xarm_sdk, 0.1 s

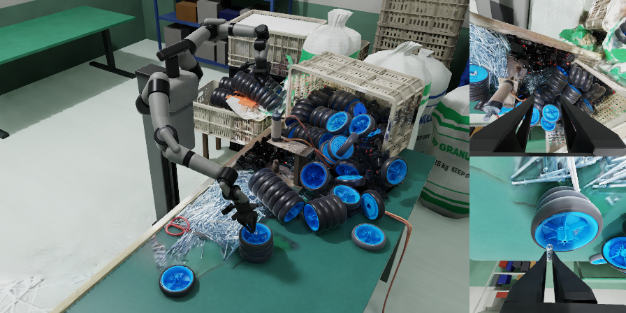R 584 -278 145, 40 -1 -92, 2 100 0, 9. L 232 392 424, 9 16 -98, -26 96 14, 44. Camera 1174 -1282 1287, -46 69 -56, 83 56 0
right.set_servo_cartesian([584.3, -277.8, 145.4, 179.9, 23.6, 178.6])
right.set_gripper_position(87)
left.set_servo_cartesian([231.6, 392.1, 424.3, 172.1, 7.4, -166.1])
left.set_gripper_position(414)

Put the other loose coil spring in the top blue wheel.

right.set_servo_cartesian([581.8, -277.8, 128.4, 179.8, 23.5, 178.5])
right.set_gripper_position(0)
left.set_servo_cartesian([231.6, 392.1, 424.3, 172.1, 7.3, -166.1])
left.set_gripper_position(419)
